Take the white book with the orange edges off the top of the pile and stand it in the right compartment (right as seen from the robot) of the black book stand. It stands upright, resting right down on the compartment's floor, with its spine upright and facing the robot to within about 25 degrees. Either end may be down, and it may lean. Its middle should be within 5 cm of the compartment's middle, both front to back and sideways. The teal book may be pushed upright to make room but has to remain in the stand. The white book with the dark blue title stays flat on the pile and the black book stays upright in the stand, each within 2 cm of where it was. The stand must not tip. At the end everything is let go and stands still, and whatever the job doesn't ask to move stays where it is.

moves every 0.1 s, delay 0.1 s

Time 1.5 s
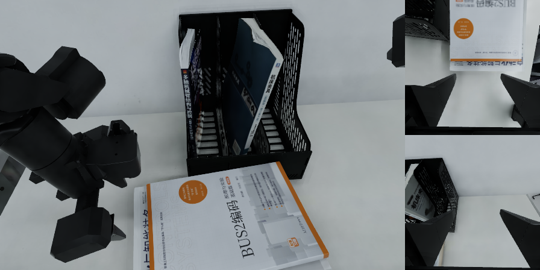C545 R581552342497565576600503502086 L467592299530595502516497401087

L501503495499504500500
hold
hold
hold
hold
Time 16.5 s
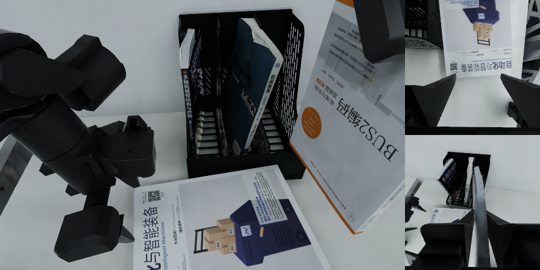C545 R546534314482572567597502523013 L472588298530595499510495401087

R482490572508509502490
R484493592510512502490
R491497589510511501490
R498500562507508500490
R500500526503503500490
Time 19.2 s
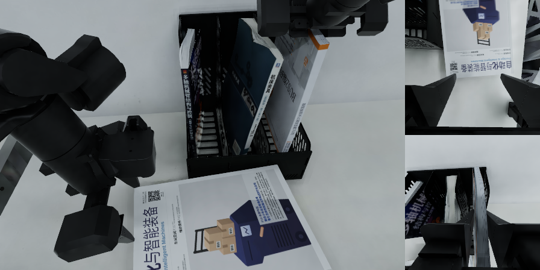C545 R541552364493570571600505505013 L472588298530595499510495401087

R500508503
R500508503499500500490
R500507503
R500506503
R499506503499500500490
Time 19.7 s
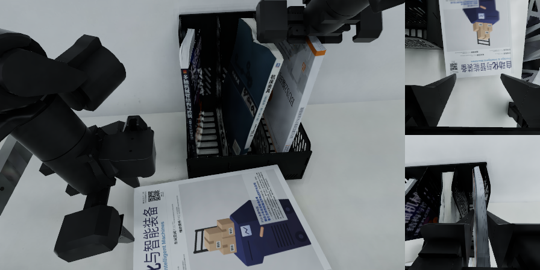C545 R541556365493571570600505504013 L472588298530595499510495401087

R500505503
R500504502
R500505502499500501490
R500505502
R501504501
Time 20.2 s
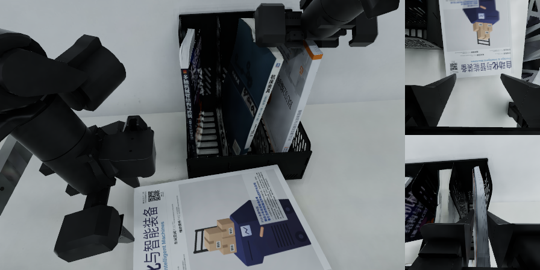C545 R541559366493572569600505504013 L472588298530595499510495401087

R501504501
R499504500
R500504500
R500505500
R500505500
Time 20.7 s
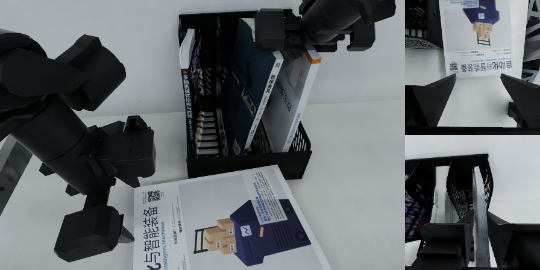C545 R542561367493573568600506504013 L472588298530595499510495401087

R499504500
R500504500
R500503500
R499502499
R499503500
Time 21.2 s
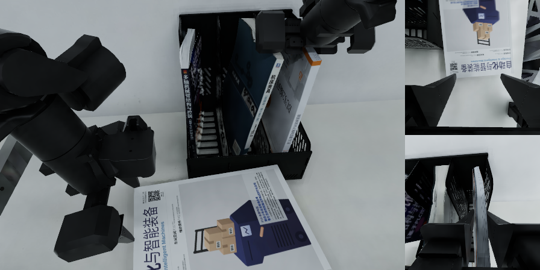C545 R542561367493572569600506504013 L472588298530595499510495401087

R500502500
R500502500
R500502500
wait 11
R499501500499500500521
R500501500499500500521
R500500500500500500520
hold
hold
hold
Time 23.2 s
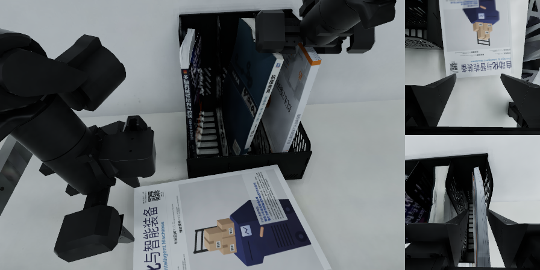C545 R542561367493572569600506504035 L472588298530595499510495401087

hold
R501495497
R502490494
R502486492
R502484492
R502484492
R503485493
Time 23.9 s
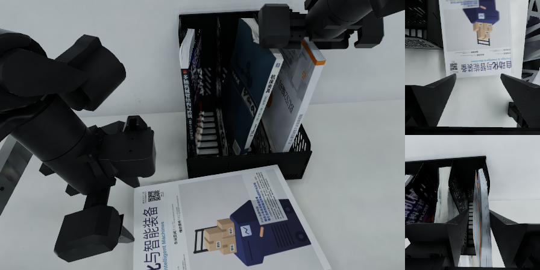C545 R542557364493573568600506504035 L472588298530595499510495401087

R502484493
R502485492
R502484492
R503484492
R503484492
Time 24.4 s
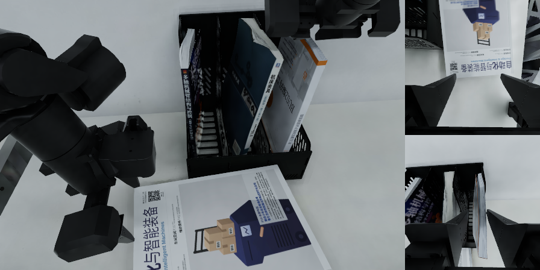C545 R543551360493573568600506504035 L472588298530595499510495401087

R502487494
R501492497
R501496499
R501498500
R500498500
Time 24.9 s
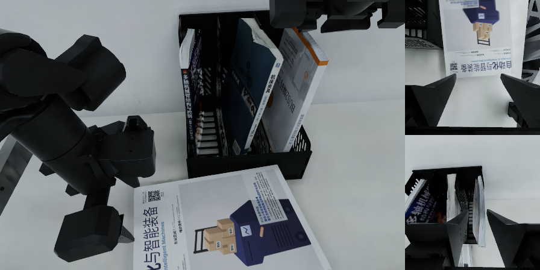C545 R544548358493573568600506505035 L472588298530595499510495401087

R500497500
R500497500
R501498500
hold
hold
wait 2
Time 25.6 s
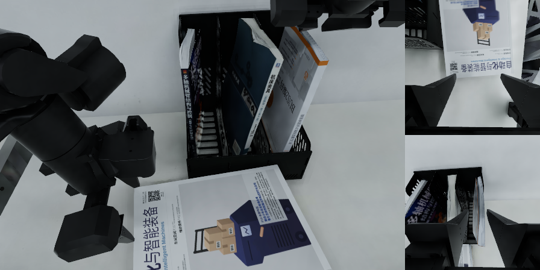C545 R544547358493572569600506505035 L472588298530595499510495401087

hold
hold
hold
hold
hold
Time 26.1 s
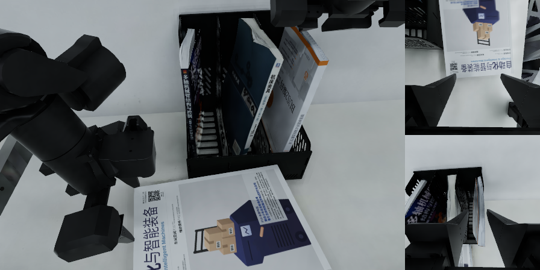C545 R544547358493572569600506504035 L472588298530595499510495401087

hold
hold
hold
hold
hold
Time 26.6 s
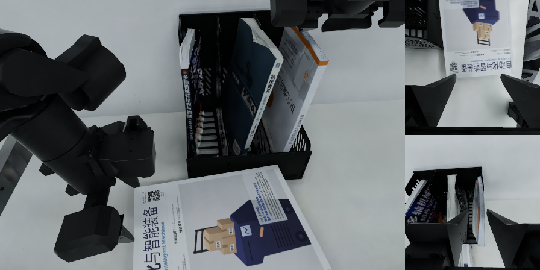C545 R544547358493572569600506504035 L472588298530595499510495401087

done
